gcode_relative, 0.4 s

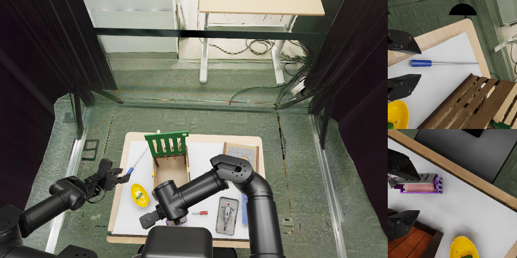R 248 63 101, 0 0 -100, 85 52 0, 63. L 443 332 58, 51 -27 -82, -48 -88 0, 42. Camera 65 -44 1292, 47 2 -88, 4 -100 0

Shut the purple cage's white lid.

T1 G91 G1 X6.9 Y3.9 Z-20.3 A-0.1 B0.2 C-0.2 S64.4
T2 G91 G1 X0.0 Y0.0 Z0.0 A0.0 B0.0 C0.0 S40.2
